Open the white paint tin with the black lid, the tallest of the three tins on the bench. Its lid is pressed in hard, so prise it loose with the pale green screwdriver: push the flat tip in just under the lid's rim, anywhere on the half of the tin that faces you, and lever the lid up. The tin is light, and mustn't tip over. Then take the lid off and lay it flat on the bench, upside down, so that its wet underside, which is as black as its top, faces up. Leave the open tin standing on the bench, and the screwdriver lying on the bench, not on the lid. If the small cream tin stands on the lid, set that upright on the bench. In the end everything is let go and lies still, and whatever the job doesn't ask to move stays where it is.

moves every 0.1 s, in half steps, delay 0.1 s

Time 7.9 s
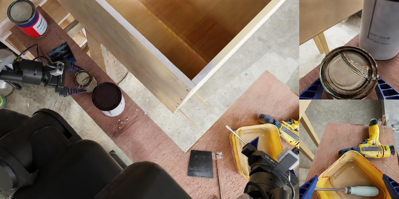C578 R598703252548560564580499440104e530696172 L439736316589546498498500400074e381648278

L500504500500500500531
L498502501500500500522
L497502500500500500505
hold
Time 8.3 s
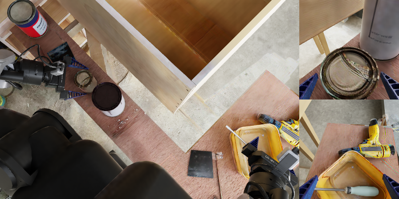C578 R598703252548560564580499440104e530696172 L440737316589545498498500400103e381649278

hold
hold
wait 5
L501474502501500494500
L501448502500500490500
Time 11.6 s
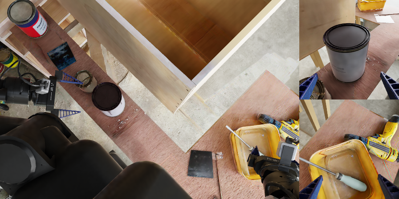C578 R599708250524577559597484482087e555687166 L441716295594534498498500400103e374632264

R511526489461448495488
R511526489461446495491e585424508
R511526489461446495487e581418513
R515526486459446493491
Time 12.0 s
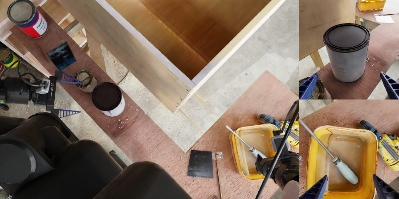C578 R601713248507591541594481527071e570674169 L441716295594534498498500400103e374632264

R510526487458446495487
R510524487459448496491
R511522489461448495487e533438556
R510524490461446495492e526438556
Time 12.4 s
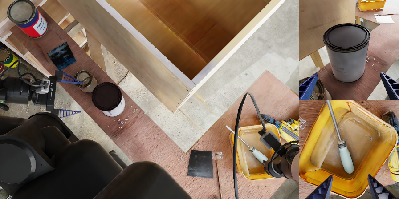C578 R603719245499599514575491566055e579663179 L441716295594534498498500400103e374632264

R513514490476470496495
R503504498492494499500
hold
hold
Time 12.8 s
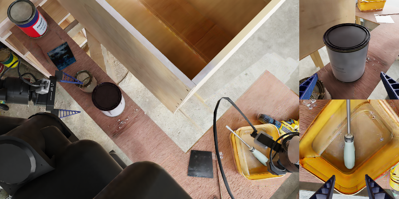C578 R604721244500600500561500579049e582657185 L441716295594534498498500400103e374632264

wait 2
R499536498
R499570498
R495580494498502501500
R496568495e498504497
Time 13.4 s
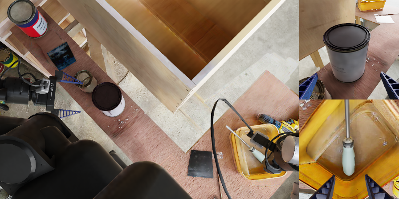C578 R604729244500600500561500579049e580659185 L441716295594534498498500400103e374632264

R498556497e503492498
R504544495
R502532499
R500524497
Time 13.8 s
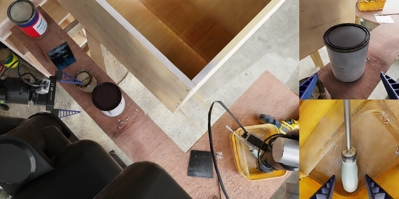C578 R604740244500600500562500579049e580660185 L441716295594534498498500400103e374632264

R500512497e506490498
R500506497e507488499
R504498499
hold
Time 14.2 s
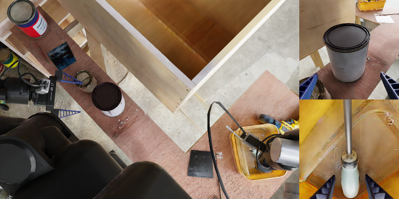C578 R604742244500600500562500579049e580659186 L441716295594534498498500400103e374632264

hold
hold
R500500500500500500460
R500500500500500500460
R500500500500500500465
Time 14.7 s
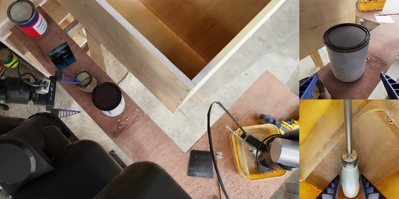C578 R604742244500600500562500579031e580659186 L441716295594534498498500400103e374632264

R500500500500500500474
R500500500500500500474
R500500500500500500474
R500462500
R500424500
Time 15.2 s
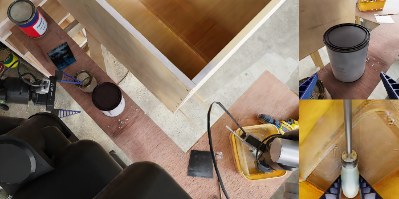C578 R603741243500600499562501578027e581658185 L441716295594534498498500400103e374632264

R503404508
R501406507
R478414497500502497490e523440484
R456420489498506494490e521440481
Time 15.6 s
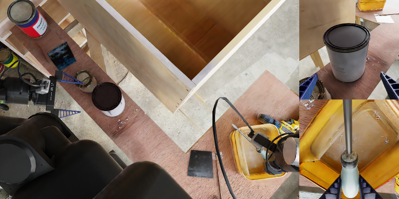C578 R603724243500600499563501577027e584652183 L441716295594534498498500400103e374632264

R420464471493506491490
R393500464490508490490
R379520455487508490490
R379520457487508490490e496506521
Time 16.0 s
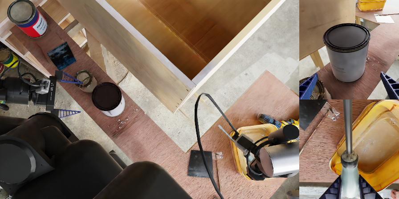C578 R586717237506600493570501571027e586647181 L441716295594534498498500400103e374632264

R379520457488508491490e493504536
R381518458489508489490
R380518456487508490490
R379518457488508491490
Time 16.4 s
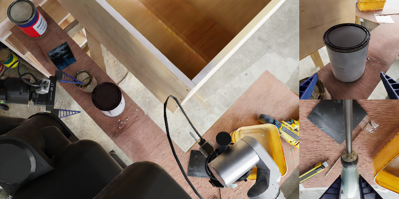C578 R561722228513598483577501564027e583650189 L441716295594534498498500400103e374632264

R387518458489508489490e467500588
R389520457487508490490e455504595
R407534465488506491490
R426548473492504493490
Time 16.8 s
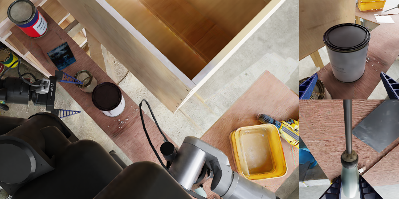C578 R538726219518595474582501557027e576653205 L441716295594534498498500400103e374632264

R459560483496504495490
R483564491e482504519
R496564495e492492519
R504562499
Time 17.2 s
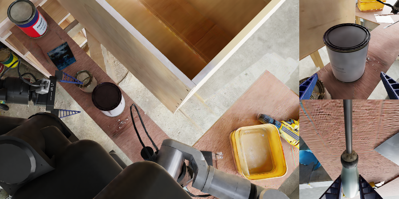C578 R530738216519594471583500555027e569659212 L441716295594534498498500400103e374632264

R502546499
R499528496e494490515
R500512500498500501526e498482517
R504502502499498498526
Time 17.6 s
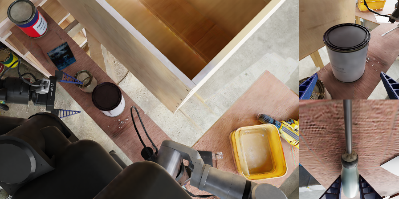C578 R530746216519594471583500555029e567659214 L441716295594534498498500400103e374632264

R498500501500500500521
hold
hold
hold
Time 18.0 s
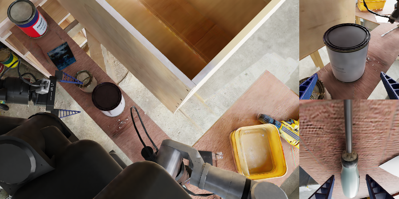C578 R530746216520594470583500556051e569657213 L441716295594534498498500400103e374632264

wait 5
R498492504522500516508 L518514501
R495482509546502530508 L537528502
R491478502554500537508 L547528499
R486482498552498538500 L546524500
R490492490552498538500 L543516500
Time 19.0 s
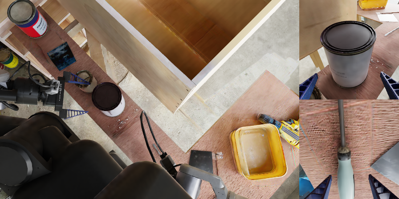C578 R530743220499600503584499555061e581650193 L447721296594535498498500400103e375636265

R491498489552500538500e518470294 L540508497
R492500483548502536500e491466305 L536502495
R494502489550502535500 L535500496
R501504492548502533500 L528500496
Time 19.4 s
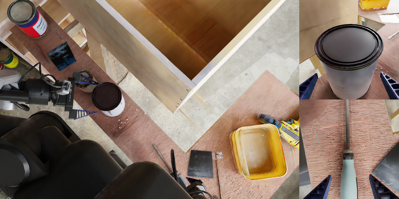C578 R528742221473587542583499555062e584644156 L455723296594535498498500400103e375639266

R504508489546502533500 L522500496
R506516488543502530500 L510500497500500500486
R509522488541502527500 L505500496502500499486
R508526491532504521500 L502500499500500500490
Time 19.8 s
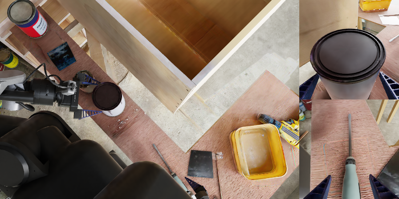C578 R526742221455558568583500556062e575645137 L458723296594534498498500400100e375639267

R511528494521504514500 L502500499500500500490
R508518497511502507500 L499500498500500500490
R506510495
hold
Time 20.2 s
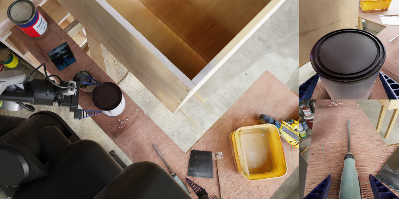C578 R528745220451544575584500555062e569654132 L459723296594534498498500400100e375639266

hold
hold
R500502500499500498460
R500502500500500500460
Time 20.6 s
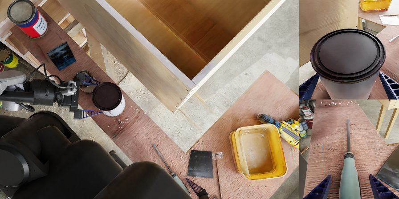C578 R528745220451544575584500555055e568654132 L458723295594534498498500400100e375639266

R498500501500500500460
R500500500500500500471
R500502500500500500474
R500502500500500500474
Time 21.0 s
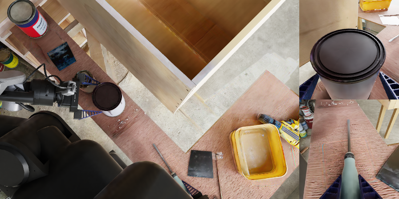C578 R528745220451544575584500555027e568654132 L458723295594534498498500400100e375639266

R500502500500500500474
R500466500
R500432500
R478412514500500503490
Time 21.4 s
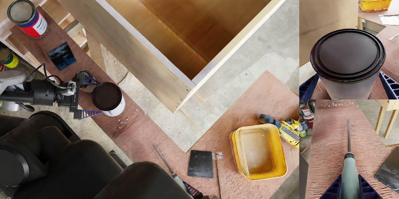C578 R528741220451544575584500554027e569651132 L458723295594534498498500400100e375639266

R460412523
R432420540501498507490
R415432550497498510490
R407436557499500511490
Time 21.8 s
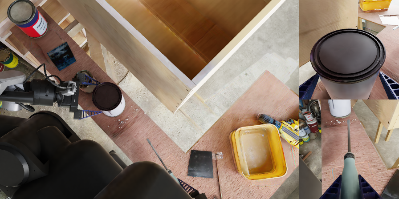C578 R519726225451545575584503554027e572643131 L458723295594534498498500400100e375639266

R407436557500500510490
R413446554499498508490
R421452551501498507490
R444470546
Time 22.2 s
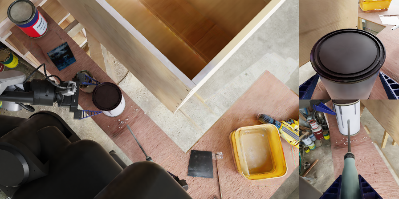C578 R502716236448543574584509554027e573651136 L458723295594534498498500400100e375639266

R462484539
R484496522
R492496506
hold
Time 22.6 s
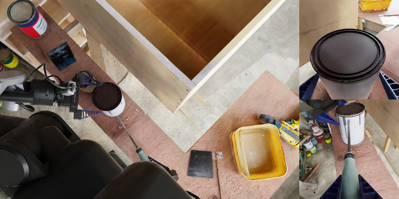C578 R496713242448542574584510554027e572659142 L458723295594534498498500400100e375639266

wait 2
R497500512
R496502524
R498504524500498500490
R499504516
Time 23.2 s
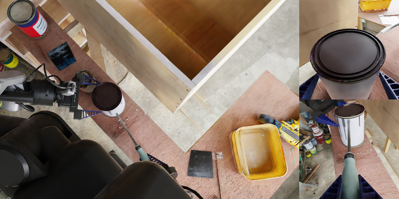C578 R495713245447542574583510554027e573661145 L458723295594534498498500400100e375639266

R497504512
R495502509
R496500508
R496502508
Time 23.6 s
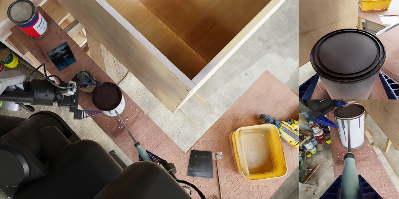C578 R494713248447542574583510555027e573663148 L458723295594534498498500400100e375639266

R495502509
R498502507
R498500507
R496498508
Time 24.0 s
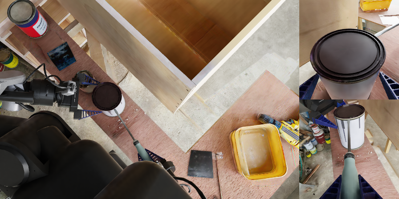C578 R494714249447542574583510554027e573664149 L458723296594534498498500400100e375639266

R496498505
hold
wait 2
R496502508
R493504513501500502490
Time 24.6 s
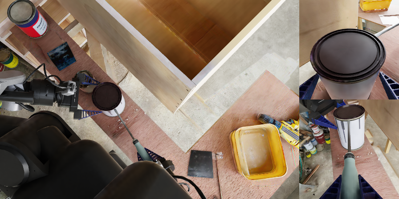C578 R493714250447542574583510555027e573666150 L458723295594534498498500400100e375639266

R491506515504500502490
R491508515
R491516512509500505490
R493524511515500509490
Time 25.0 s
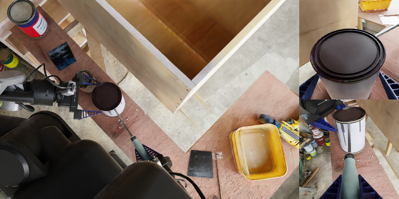C578 R491715253446538575583510555027e571669151 L458723295594534498498500400100e375639266

R498530507514500512490
R499532506516502511490
R499532506516502511490
R499532506516502511490
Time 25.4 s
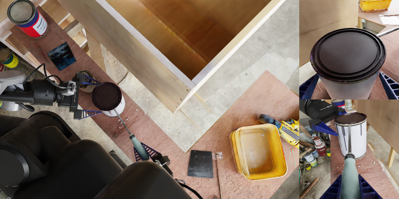C578 R489720254443524578582510556027e565673148 L458723295594534498498500400100e375639266

R504522505509500505490
R502520503506500505490
R502522503509500505490
R501522504509502505490
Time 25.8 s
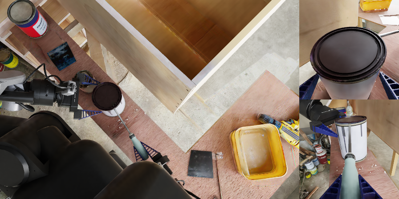C578 R489723255442514580581510558027e560677148 L458723295594534498498500400100e375639266

R501516502
R503514500504502502490
R503514500504500502490
R501516502505500504490
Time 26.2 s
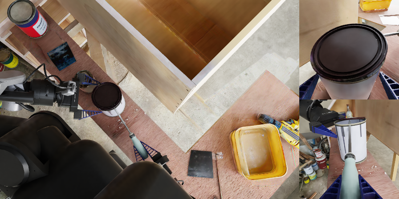C578 R489726256442508581581510557027e557680148 L458723295594534498498500400100e375639266

R501516502507500502490
R501516502505500504490
R502512499
R502508499
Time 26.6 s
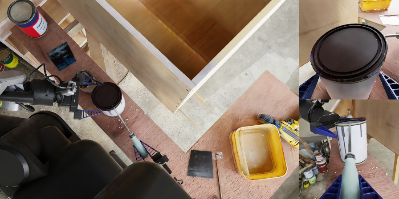C578 R489727256441503581581510558027e554682150 L458723295594534498498500400100e375639266

R502506499
R502504499
R502504499
R502504499
R502504499
R502504499
R502504499
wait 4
R512510483
R523516467
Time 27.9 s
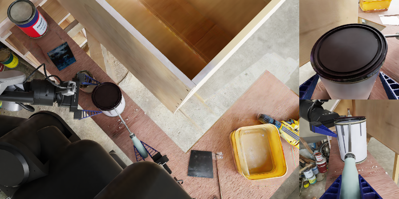C578 R489729255441503581581510558027e554682149 L458723295594534498498500400100e375639266

R534520456499502498490
R539516452498502497490
R559512439490500487490
R576508431484500482490
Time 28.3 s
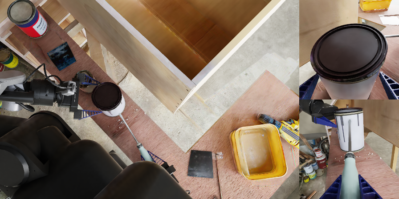C578 R497733245442508581582509557027e557677144 L458723295594534498498500400100e375639266

R581500432483502481490
R577498433483502481490
R577498430483500481490
R579500432483500481490
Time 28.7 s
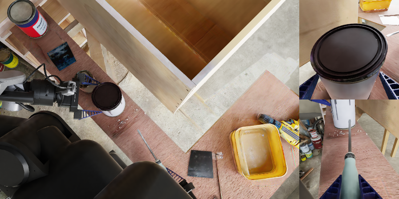C578 R514736230446528579583504555027e566661135 L458723295594534498498500400100e375639266

R573508438484500482490
R564514443486502485490
R536528467493500491490
R511542489
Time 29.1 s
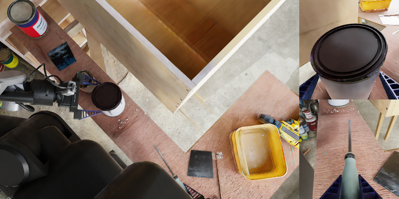C578 R529739217451544575584500555027e570648131 L458723295594534498498500400100e375639266

R498532501
R501520502
R498506504501500502526
R498502504500500500526
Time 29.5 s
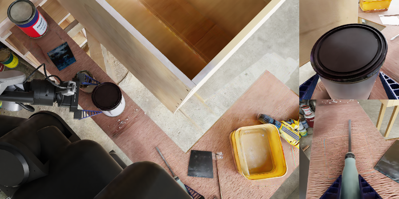C578 R530745217451544575584500555028e569652132 L458723295594534498498500400100e375639266

R498500501500500500522
R497496502
R498496504
R498496504
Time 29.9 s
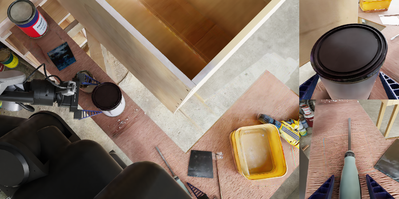C578 R530745217451544575584500555051e569652132 L458723295594534498498500400100e375639266

R497498502
R497498502
R498496504
R498496504
R497496502
R497496502
R497496502
R497496502
R497496502
R498498504
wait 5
R500466500
R500432500
R485416517496504511500
R468418530492506522500
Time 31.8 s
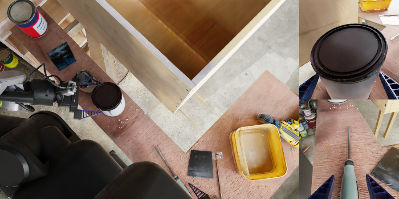C578 R530737217451544575584502554051e571646131 L458723295594534498498500400100e375639266

R444434558487510538494
R428454576479516552494
R419460585479516554492
R421462581478516553495
